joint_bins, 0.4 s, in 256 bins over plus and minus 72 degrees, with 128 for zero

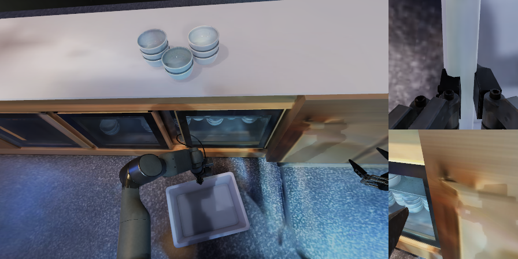R joints -118 34 109 114 69 -34 -40, 419 -450 678, 89 38 -25, 39 -92 0, 101. L joints -21 -77 113 -63 -76 32 33, 452 107 109, -17 -5 -98, -95 -26 18, 10. Camera 151 15 1329, 48 11 -87, 5 -99 -9

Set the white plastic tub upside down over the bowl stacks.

128 128 128 128 128 128 128 255 105 148 125 80 119 133 86 0
